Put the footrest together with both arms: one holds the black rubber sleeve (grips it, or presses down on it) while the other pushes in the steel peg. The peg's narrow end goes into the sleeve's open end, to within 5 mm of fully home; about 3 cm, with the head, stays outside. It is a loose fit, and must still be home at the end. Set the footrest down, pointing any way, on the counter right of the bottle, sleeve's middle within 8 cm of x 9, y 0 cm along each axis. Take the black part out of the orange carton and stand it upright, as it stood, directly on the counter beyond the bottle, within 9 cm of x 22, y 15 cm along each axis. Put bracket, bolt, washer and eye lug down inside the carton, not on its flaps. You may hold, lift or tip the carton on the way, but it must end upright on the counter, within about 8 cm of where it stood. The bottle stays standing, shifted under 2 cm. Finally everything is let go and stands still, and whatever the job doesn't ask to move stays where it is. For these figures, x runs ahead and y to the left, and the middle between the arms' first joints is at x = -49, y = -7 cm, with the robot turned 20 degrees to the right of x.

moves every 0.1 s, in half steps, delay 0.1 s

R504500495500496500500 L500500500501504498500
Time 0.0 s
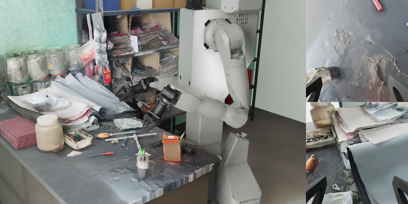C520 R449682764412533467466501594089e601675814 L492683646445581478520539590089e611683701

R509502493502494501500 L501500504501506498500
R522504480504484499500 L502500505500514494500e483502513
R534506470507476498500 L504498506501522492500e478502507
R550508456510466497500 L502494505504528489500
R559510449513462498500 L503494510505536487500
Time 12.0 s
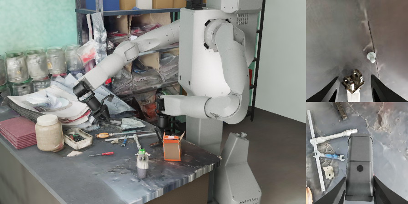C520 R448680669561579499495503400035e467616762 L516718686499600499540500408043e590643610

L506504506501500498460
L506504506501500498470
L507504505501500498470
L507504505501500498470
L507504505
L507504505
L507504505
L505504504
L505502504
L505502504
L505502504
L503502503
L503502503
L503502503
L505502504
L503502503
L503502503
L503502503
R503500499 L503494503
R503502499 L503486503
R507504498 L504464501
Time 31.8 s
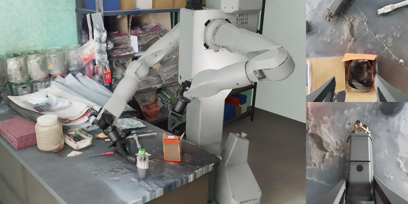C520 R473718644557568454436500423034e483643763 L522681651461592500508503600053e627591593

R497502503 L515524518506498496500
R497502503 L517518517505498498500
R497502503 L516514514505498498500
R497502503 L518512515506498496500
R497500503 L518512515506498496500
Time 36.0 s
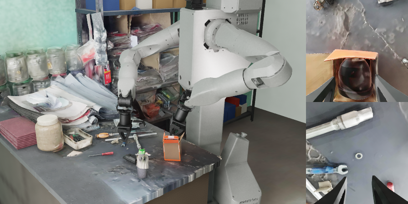C520 R467711676499600500491500400034e470632782 L524692652462593502506500600053e625597593

R511512500 L518510515506498496500
R506502496e510516497 L519512518506498496500
R506498496e509514499 L517510517506498496500
R508500496 L518510515506498496500
R513506500 L518510515504498495500
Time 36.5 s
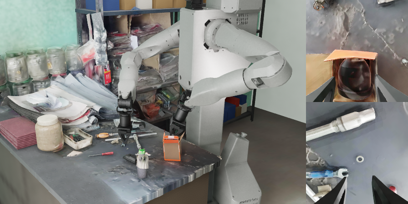C520 R466712676498600500491499400034e471634782 L524692653462593502506500600053e625597593

R511504498 L518510515503496497500
R510502497 L516510514505496498500
R505502498 L517510517506498496500
R504502499 L519510518506498496500
R504502499 L517510517506498496500
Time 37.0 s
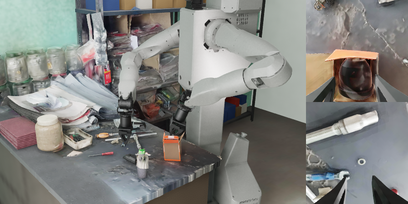C520 R467712676499600500491500400034e472635782 L524692652462593501506501600053e625597593

R505500498 L517510517505498498500
R507500498 L517510517505498498500
R507502498 L517510517506498496500
R504502499 L517510517506496496500
R504500499 L517508517506496496500
R505500498 L517510517506498496500
R507500498 L515510516505498498500
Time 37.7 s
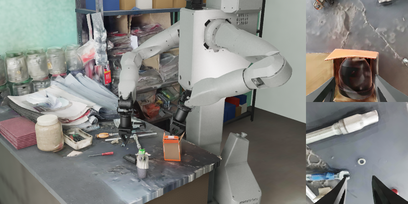C520 R467712676499600500491500400034e472635782 L525692652463593502506501600053e625597594

R507502498 L515508516505498498500
R510508497 L515516516506498496500
R513514494 L513522517506498496500
R518530492 L510534519505498498500
R523540489e529540489 L512540519505498498500
R520540490e531542492 L519540519508496496500
R520538497 L519536519508496496500
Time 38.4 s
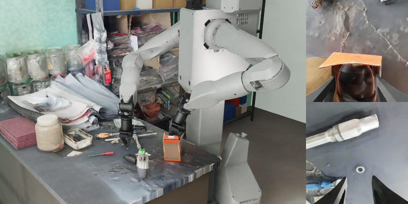C520 R468718675498600500490499400034e474638781 L524697652462593502506501600053e624600594

R515528501 L517526517506498496500
R505514498 L519522519506498496500
R501510496 L519516519506498496460
R502508494e510512497 L520516520506498496460
R502508494e510512497 L520514520506498496460
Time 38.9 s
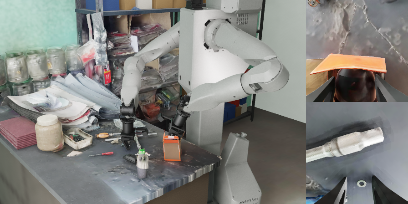C520 R470721675500600501491501400034e477642780 L523699652462593501505501600053e623602594

R505510498 L521514518506498496460
R504508499 L521514518506498496460
R504508499 L521514518506498496490
R504508499 L521514518506498496490
R504508499 L521514518506498496490
R504508499 L517514517506498496490
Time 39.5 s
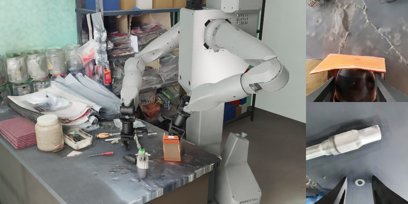C520 R470721675499600501491501400034e477642780 L523699652462592501506501600053e623601594

R504508499 L517514517506498496490
R504508499 L517514517506498496490
R504508499 L518514515506498496490
R504508499 L517514517506498496490
R504508499 L518514515506498496490
R504508499 L517512517506498496490
R504508499 L517512517506498496490
R504508499 L518514515506498496490
R504508499 L518514515506498496490
R504508499 L517514517506498496490
R504508499 L517514517506498496490
R504504499 L518506515506498496490
R504502499 L518498515506498496490
R504502499500500500466 L518476515506498496490
R504502499500500500466 L516456514506498496490
R504502495498500499480 L510426508
R503502491496500499490 L498404499
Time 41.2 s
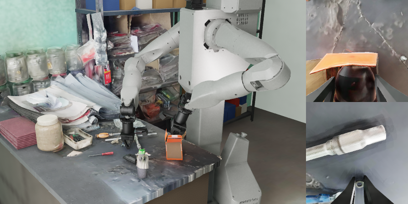C520 R470721676500600502491502400011e477643780 L526692655465594504505497600053e625597594

R505502493496500499490e508510501 L499390497
R503502492496500499490e508512501 L503388499
R505504498 L504400499
R507502498 L503412499
R504502499 L504436501
